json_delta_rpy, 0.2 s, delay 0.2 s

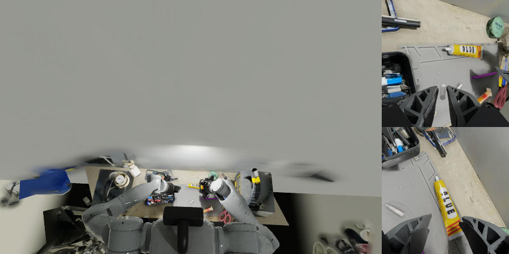R 329 -91 96, 25 45 -86, 92 -39 7, 43. L 291 65 102, 10 -47 -88, 2 -88 48, 11. Camera -27 -20 1485, 50 1 -87, 4 -100 1

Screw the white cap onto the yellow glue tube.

{"right": {"position": {"x": 3.8, "y": 6.4, "z": -12.5}, "rotation": {"roll": -2.1, "pitch": 2.4, "yaw": 6.6}, "grip": 0.53}, "left": {"position": {"x": -3.9, "y": 3.4, "z": 5.5}, "rotation": {"roll": -3.6, "pitch": -0.3, "yaw": 1.2}, "grip": 0.00}}
